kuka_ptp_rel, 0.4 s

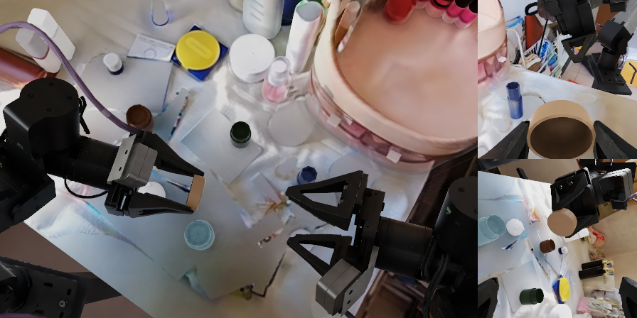R joints 22 58 29 -5 -60 -93, 183 -81 207, 7 96 -27, 48 21 85, 90. L joints -24 72 24 21 65 19, 192 60 180, -2 -98 -19, -100 0 10, 44. Camera 112 -25 704, 25 6 -97, 23 -97 0

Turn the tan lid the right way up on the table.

R: PTP_REL {A1 7.44, A2 15.27, A3 -6.14, A4 39.34, A5 4.11, A6 2.62}
L: PTP_REL {A1 -3.89, A2 4.71, A3 -3.04, A4 19.30, A5 -3.65, A6 -9.53}
L: GRIP(0.0)
